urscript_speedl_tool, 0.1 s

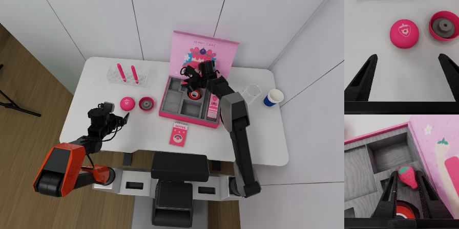R 84 840 537, -66 65 38, 50 0 86, 27. L -252 817 348, 17 55 82, 98 0 -21, 94. Camera 907, 2 92 39, 100 -2 0

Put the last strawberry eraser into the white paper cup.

speedl(in_tool([0.007, -0.001, -0.005, 0.00, 0.00, 0.00]), a=5) # right
rq_move(215) # right
speedl(in_tool([0.000, 0.000, 0.000, 0.00, 0.00, 0.00]), a=5) # left
rq_move(14) # left
